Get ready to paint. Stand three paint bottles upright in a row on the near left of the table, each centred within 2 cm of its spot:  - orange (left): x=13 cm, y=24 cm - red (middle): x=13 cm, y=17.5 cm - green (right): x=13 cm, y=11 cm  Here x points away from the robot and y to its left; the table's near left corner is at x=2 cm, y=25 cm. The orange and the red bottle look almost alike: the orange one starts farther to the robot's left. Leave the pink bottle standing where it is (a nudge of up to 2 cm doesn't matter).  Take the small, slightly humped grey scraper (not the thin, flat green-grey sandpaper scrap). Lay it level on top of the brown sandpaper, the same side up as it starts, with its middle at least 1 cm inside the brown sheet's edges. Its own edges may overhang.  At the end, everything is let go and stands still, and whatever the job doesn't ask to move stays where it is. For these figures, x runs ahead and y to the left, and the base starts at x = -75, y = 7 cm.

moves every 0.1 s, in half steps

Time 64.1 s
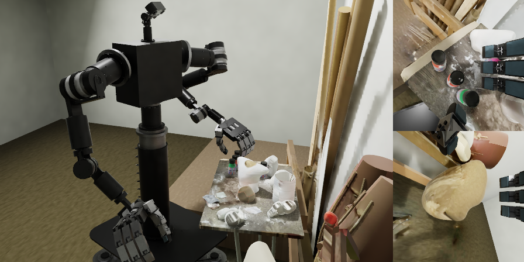C520 R472702508558577472551492585114e395662583 L553698702503595531597505476060e470622785 E528552

L487488554495508489500e484456528
L487480560493510487500e484450530
L486474565493510485500e486446528
L484468567495510485500e485446526
L485462563495510487500e489448523
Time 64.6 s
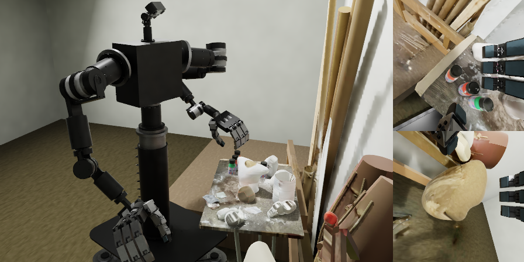C520 R472702508558577472552492585114e395662583 L549692718517595525594492467060e467610792 E528552

L487464554495510489500e492456518
L489470541496508491500e495466513
L493480524499504494500e496478509
L496492509e498490502
hold
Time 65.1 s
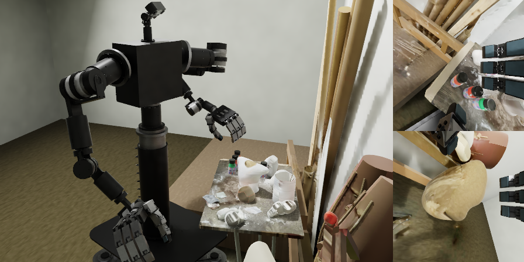C520 R472702508558577472551492585114e395662583 L547687725523595523592486463060e465603795 E528552

hold
hold
hold
hold
hold
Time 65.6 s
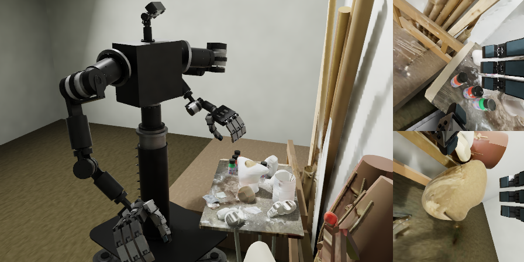C520 R472702508558577472551492585114e395662583 L547687725523595523592486463060e465603795 E528552

hold
hold
hold
hold
hold
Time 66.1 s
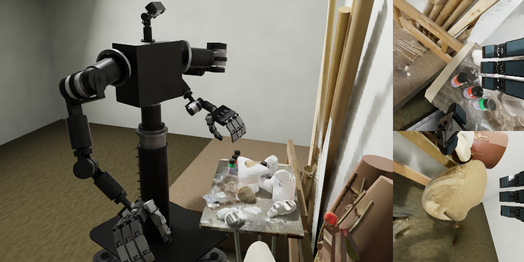C520 R472702508558577472551492585114e395662583 L547687725523595523592486463060e465603795 E528552

hold
hold
hold
